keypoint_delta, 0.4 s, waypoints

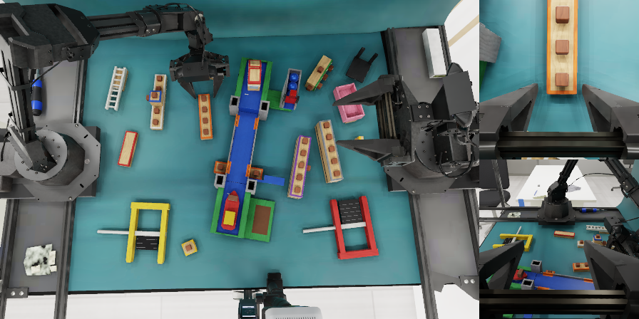R 179 493 169, -100 3 -2, -2 1 100, 64. L -99 779 350, 5 87 -49, -100 0 -9, 47. Camera 800, 0 98 21, 100 0 0

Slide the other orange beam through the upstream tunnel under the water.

R500500500500499500500499500 L498502498531500503469500497
